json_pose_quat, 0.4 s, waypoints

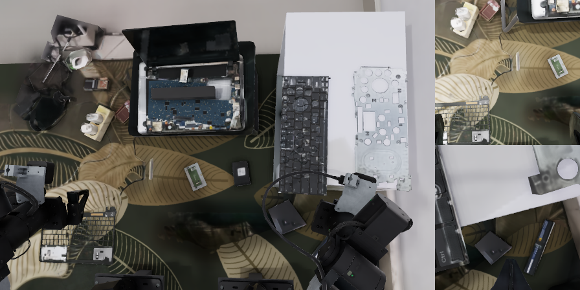R 255 -363 381, 38 -12 -92, -30 -95 1, 0. L 279 225 444, 43 -1 -90, -3 -100 -1, 98. Camera 282 -194 1091, 15 12 -98, 0 -99 -12
{"right": {"position": [0.255, -0.363, 0.381], "rotation": [0.033, 0.968, -0.149, 0.200], "gripper": 0.000}, "left": {"position": [0.279, 0.225, 0.444], "rotation": [0.001, -0.976, 0.017, -0.219], "gripper": 0.098}}

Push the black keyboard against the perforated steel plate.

{"right": {"position": [0.236, -0.316, 0.376], "rotation": [0.029, 0.970, -0.166, 0.177]}}
